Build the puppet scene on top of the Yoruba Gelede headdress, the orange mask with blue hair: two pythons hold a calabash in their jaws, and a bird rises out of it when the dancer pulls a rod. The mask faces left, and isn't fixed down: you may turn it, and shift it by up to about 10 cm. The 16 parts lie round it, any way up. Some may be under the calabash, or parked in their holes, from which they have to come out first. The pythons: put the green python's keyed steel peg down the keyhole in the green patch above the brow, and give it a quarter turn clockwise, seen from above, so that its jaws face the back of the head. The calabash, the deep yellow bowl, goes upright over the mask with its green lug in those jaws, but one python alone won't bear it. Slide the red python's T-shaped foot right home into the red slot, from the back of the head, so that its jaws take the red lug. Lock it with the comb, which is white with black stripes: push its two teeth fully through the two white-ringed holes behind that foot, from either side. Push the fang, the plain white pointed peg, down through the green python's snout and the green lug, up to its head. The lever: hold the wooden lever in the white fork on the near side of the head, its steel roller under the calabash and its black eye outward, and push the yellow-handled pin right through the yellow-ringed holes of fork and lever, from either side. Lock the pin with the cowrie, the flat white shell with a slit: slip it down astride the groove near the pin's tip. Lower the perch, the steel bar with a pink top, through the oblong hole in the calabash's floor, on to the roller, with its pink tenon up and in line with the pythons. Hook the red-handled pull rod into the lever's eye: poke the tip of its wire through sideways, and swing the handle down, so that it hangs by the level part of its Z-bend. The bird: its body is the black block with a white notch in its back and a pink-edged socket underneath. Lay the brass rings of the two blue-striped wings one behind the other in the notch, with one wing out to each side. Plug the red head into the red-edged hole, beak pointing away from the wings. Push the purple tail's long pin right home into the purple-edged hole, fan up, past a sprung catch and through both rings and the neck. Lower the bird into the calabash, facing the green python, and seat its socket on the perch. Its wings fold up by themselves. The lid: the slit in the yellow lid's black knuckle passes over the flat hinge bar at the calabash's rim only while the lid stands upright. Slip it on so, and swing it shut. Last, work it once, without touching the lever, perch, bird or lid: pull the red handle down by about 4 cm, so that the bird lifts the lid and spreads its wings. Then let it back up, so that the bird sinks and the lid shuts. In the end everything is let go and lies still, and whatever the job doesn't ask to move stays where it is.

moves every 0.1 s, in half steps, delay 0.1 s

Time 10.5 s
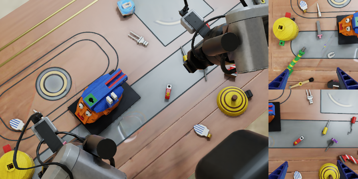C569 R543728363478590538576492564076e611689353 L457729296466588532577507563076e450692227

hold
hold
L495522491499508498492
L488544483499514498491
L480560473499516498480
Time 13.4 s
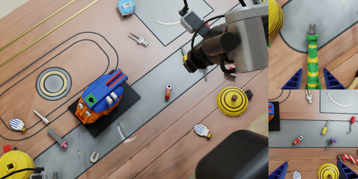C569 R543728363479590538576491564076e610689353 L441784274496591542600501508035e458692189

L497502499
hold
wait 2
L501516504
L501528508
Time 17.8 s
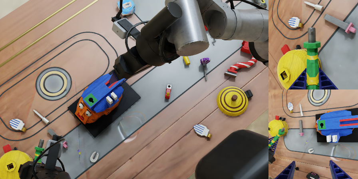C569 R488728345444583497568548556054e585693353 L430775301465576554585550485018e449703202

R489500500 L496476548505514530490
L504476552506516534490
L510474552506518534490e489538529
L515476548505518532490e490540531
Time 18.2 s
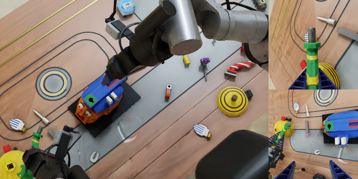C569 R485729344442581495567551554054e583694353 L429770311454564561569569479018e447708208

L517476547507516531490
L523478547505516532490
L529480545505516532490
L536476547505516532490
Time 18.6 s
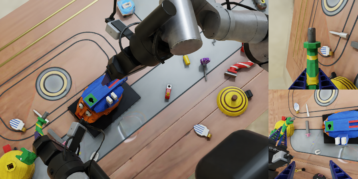C569 R485728344442581495567551554054e583694353 L433765321448550570548584476018e446716215

L540476545505516532490
L547474547506518534490
L548476544506516534490
L554476544505516532490
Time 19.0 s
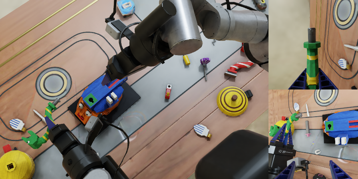C569 R485728344442581495567551554054e583694353 L441760330446534577523594475018e446723224

L555476542505516532490
L532484524503510520490e508528523
L536488523502508518490e508530523
L547480530505510526490
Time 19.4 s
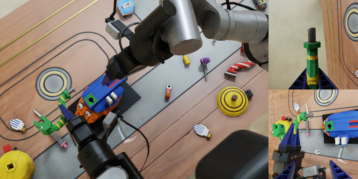C569 R485728344442581495567551554054e583694353 L450756337449521583502597477018e447729232

L546486528503512520490
L541484526503510520490
L552476532505512526490
L548484527505510519490
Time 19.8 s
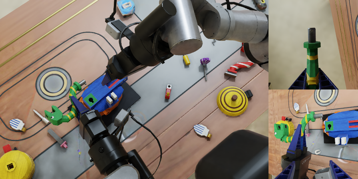C569 R485728344442581495567551554054e583694353 L460753343453511587485597480018e450733238

L544484522505508519490
L554480527505510526490
L554482527504512522490
L550484527504510522490e516516526
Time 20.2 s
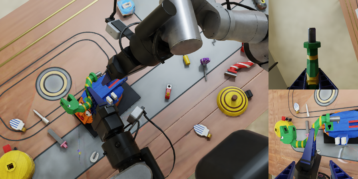C569 R485728344442581495567551554054e583694353 L470750348459501591468594484018e453737245

L554480527504510524490e518518527
L553486523503510520490
L531490514502506512490
L526490512502504510490
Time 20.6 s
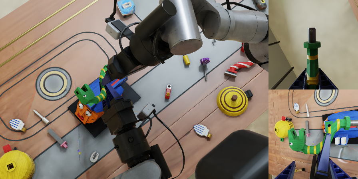C569 R485728344442581495567551554054e583694353 L480747353465494593455588489018e456739251

L526488514502506512490
L528488513503506509490
L520490510503504509490
L518492508503504508490
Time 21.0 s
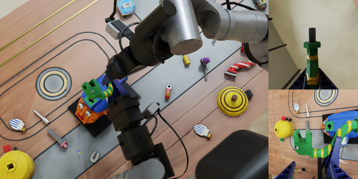C569 R485728344442581495567551554054e583694353 L485745355469490595448585492018e457739253

L513492508500502506490
L515492507500502506490
L513492506502502506490
L510494505502502506490
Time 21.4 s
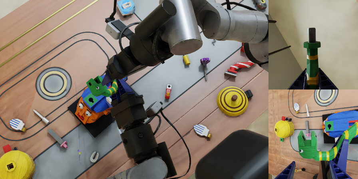C569 R485728344442581495567551554054e583694353 L488745356471489595445583493018e459739255

L511494507
L508494504
L504494501
L500496500
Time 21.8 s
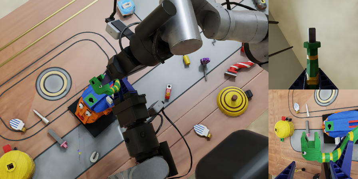C569 R485728344442581495567551554054e583694353 L490744357472488595443582494018e459739256

L501496502
L501496502
L501496502
L500496500
L502496499
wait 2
R493508498
R487516498
R480526497497500499500
R478528497
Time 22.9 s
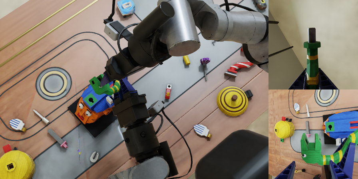C569 R483730344442581494567551554054e582695353 L490744357472488595443582494018e459739256

R480524497
R484518497
R487516498
R489516500
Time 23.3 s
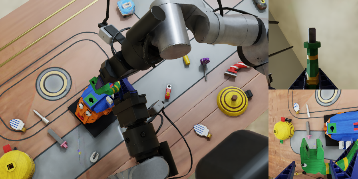C569 R480734343442581494567552553054e579697353 L490744357472488595443582494018e459739256

R491516499
R493510498
R493510498
R491512499
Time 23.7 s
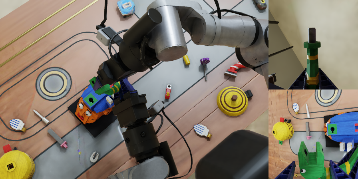C569 R478736343442581494567552553054e578698353 L490744357472488595443582494018e459739256

R491512499
R495508498499500498460
R497504499499500498460
R497502499500500500460
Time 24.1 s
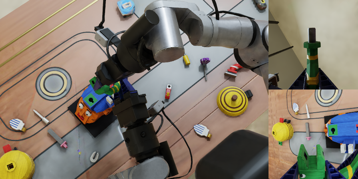C569 R477738343443582494567552553037e577698352 L490744357472488595443582494018e459739256

R499502498500500500467
R499502498500500500467
R500502500500500500467
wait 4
L498500501501500502514
L498500501501500502508
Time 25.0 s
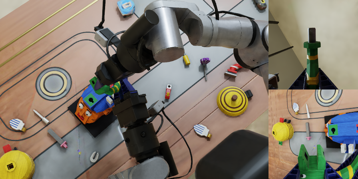C569 R477738343442582493567552553034e577698352 L490744357472488595443582494018e459739256

L500500500500500500506
L498506501
L498506501
L500506500
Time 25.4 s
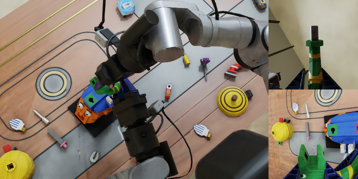C569 R477738343443582493567552553034e577698352 L490743357472487595443582495026e459739256

L500506500
L502506489
L505508479
L512512462
L516514450
L513514459492502495500
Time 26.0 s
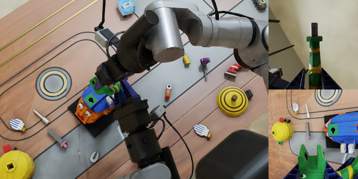C569 R477738343443582493567552553034e577698352 L491743352472486595443582495026e459740255

L506510476485502488500
L501504478478498480500e493502486
L506500475473498473500e494502489
L507498472472498470500
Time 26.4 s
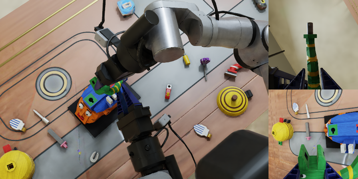C569 R477738343443582494567552553034e577698352 L493745346471501596451586484026e457740253

L506496470473500472500
L504492471475500473500
L501494472475498473500
L494490472475496473500e497484503
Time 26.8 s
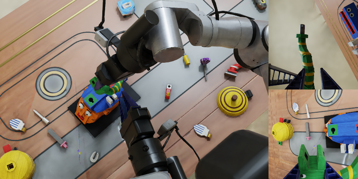C569 R477738343443582494567552553034e577698352 L494745340473527592470589465026e456737252

L488488472477494472500e494478500
L479488471477490472500
L473486472477490472500
R508510493502492499490 L466484472478488470500
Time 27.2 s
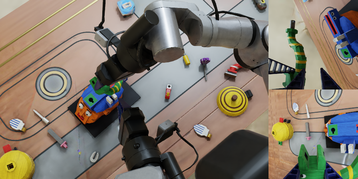C569 R477738343443582494567552553034e577699353 L491744334476549584490585448026e454731252

R519520487506482498490 L460484472480486469500e473438465
R533532480508472497490 L456484471481484471500e470428451
R541536477508466497490 L447480470482482473500
R544542475509466497490 L442482470485482471500
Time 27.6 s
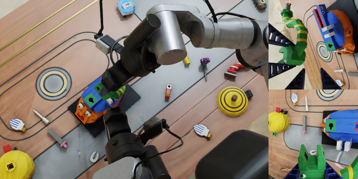C569 R482743340445583488559548565034e579701354 L483741328481565573513576436026e450721245

R544540475509466497490 L436482470487480471500e481460437
R528524483506478498490 L458492479491486480500e486456450
R526522484504480499490 L455488482491486482500
R533530480508472497490 L448490474487484477500
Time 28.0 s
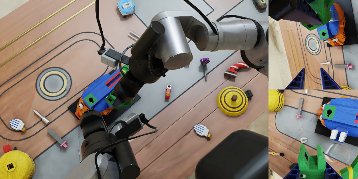C569 R489750336450584482544543579034e583704356 L473738322485574566533567433026e447714235

R528526483506478498490 L451488482493484481500
R528524483506478498490 L451490482493484481500e496474461
R534530483508474497490 L443492478492482477500e497470456
R530526483506478498490 L443488483493482481500
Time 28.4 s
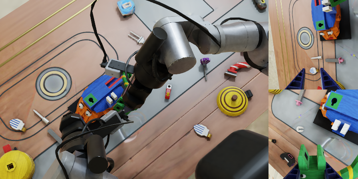C569 R494755332454586478530538587034e585707357 L463735318489579560549557434026e446711229

R530528483506476498490e508522504 L448490485494484479500
R536532481508470497490e508524504 L438488482493480475500
R527526482506478498490 L448490485495484481500
R527526482506476498490 L449490489494484479500e503480490
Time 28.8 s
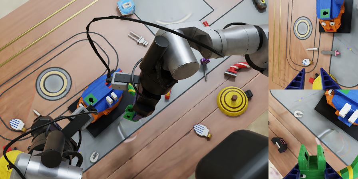C569 R500761329460588474514534593034e587710357 L452732315494583556564546439026e446708225

R537534480510468498490 L440488488492480473500e504476499
R529526485506480498490 L450490492496482482500
R531528485507478495490 L456494501495484481500
R537536480509468497490 L446492505492480473500
